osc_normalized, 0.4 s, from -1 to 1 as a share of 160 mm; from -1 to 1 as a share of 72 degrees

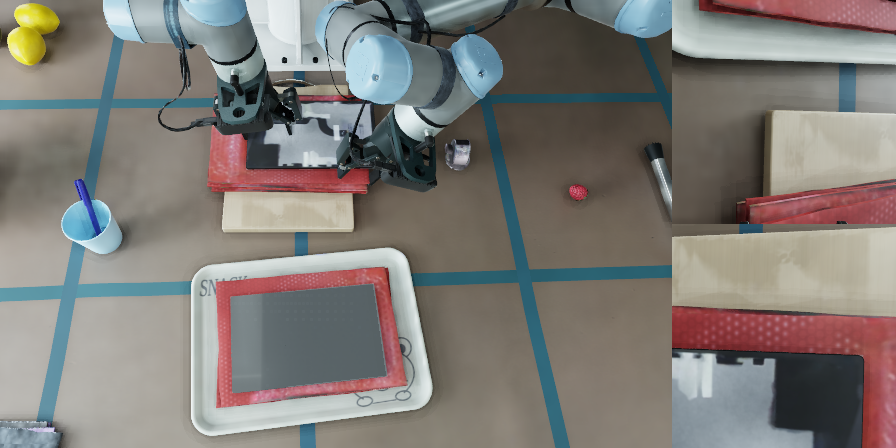R 326 -60 62, 0 16 -99, -2 -99 -16, 81. L 424 97 65, -1 -43 -90, -1 -90 43, 61. Camera 850 2 799, -41 7 -91, 6 100 5

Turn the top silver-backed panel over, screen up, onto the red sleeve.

[0.002, -0.002, 0.001, 0.000, 0.000, 0.000, -0.83, 0.001, 0.123, 0.005, 0.000, 0.000, 0.000, -0.37]
